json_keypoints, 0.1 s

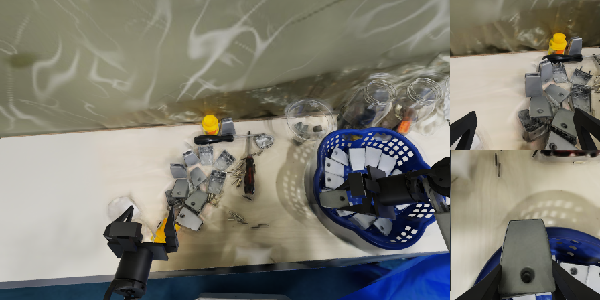R 485 -190 111, 2 57 -82, 100 -1 1, 40. L 443 240 144, 93 -3 -36, -3 -100 0, 89. Camera 355 65 677, 41 3 -91, 2 -100 -2
{"right": {"points": [482.6, -258.8, 209.9, 454.7, -190.0, 111.0, 514.6, -190.7, 111.8]}, "left": {"points": [331.8, 242.7, 187.6, 441.9, 185.2, 143.7, 445.0, 294.1, 143.9]}}

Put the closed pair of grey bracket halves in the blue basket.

{"right": {"points": [489.4, -289.6, 207.0, 464.2, -222.3, 108.3, 509.4, -220.6, 108.3]}, "left": {"points": [331.7, 242.7, 187.5, 441.9, 185.2, 143.7, 444.9, 294.1, 143.8]}}
